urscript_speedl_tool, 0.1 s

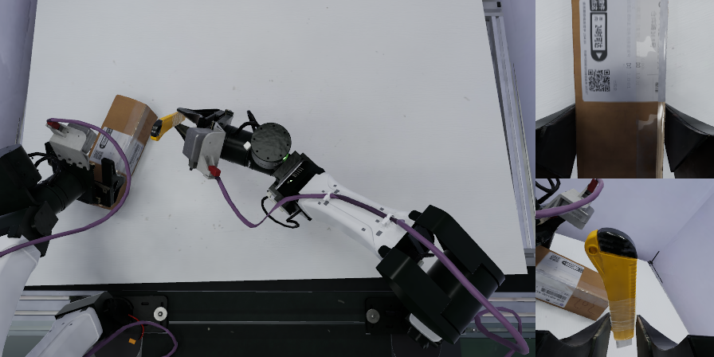R -154 569 213, -95 -5 32, 30 -53 80, 22. L -339 697 148, 23 70 68, 95 0 -32, 73. Camera 749, 0 98 19, 100 0 0

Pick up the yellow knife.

speedl(in_tool([0.016, 0.008, 0.062, -0.03, 0.06, -0.08]), a=5) # right
rq_move(224) # right
speedl(in_tool([0.000, 0.000, 0.000, 0.01, 0.03, 0.01]), a=5) # left
rq_move(4) # left
